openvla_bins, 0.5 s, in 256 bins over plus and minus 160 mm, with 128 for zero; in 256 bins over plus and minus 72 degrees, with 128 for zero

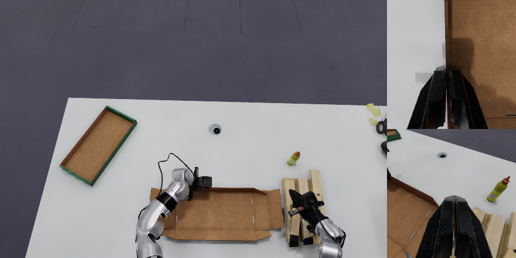R 318 205 947, -37 -53 76, 91 -38 18, 0. L 24 226 1113, 36 40 84, -2 91 -42, 2. Camera 1137, -2 -45 -89

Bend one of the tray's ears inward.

128 128 128 128 128 128 0 116 110 81 140 128 128 0
